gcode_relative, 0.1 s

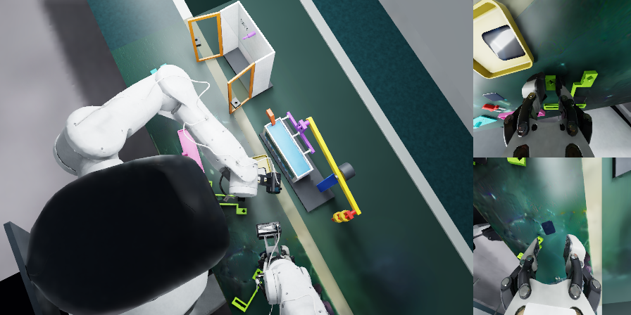R 270 -162 107, 9 24 -97, 95 -32 0, 50. L 281 73 16, 1 1 -100, -49 -87 -1, 19. Camera 187 -75 1213, 10 21 -97, 90 -45 0

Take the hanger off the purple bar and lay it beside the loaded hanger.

T1 G91 G1 X0.0 Y0.0 Z0.0 A0.0 B0.0 C0.0 S49.1
T2 G91 G1 X0.0 Y0.0 Z0.0 A0.0 B0.0 C0.0 S0.0
